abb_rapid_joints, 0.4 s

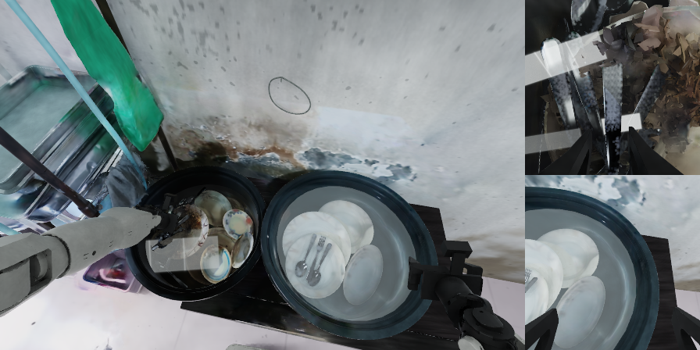R joints 35 -42 5 132 -43 -34 -36, 391 -305 1099, 78 -10 -62, 1 -99 17, 89. L joints 36 51 -84 -55 82 21 0, 531 482 772, 34 -3 -94, -10 -99 0, 29. Torso joints -62. Base. Head 8 55. Camera 151 67 1722, 57 8 -82, 14 -99 0
T_ROB_R: MoveAbsJ [35.3,-42.2,4.6,132.0,-43.2,-34.4,-36.3], vmax, fine, tool0;
T_ROB_R: g_MoveTo 89.2;
T_ROB_L: MoveAbsJ [36.2,51.0,-84.1,-54.9,81.8,21.4,0.0], vmax, fine, tool0;
T_ROB_L: g_MoveTo 28.8;
Set_torso [-61.7];
Set_base [0.0,0.0,0.0];
Set_head [8.2,55.3];

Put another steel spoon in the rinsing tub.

T_ROB_L: MoveAbsJ [36.2,50.9,-84.1,-54.9,81.8,21.4,0.0], vmax, fine, tool0;
T_ROB_L: g_MoveTo 26.9;
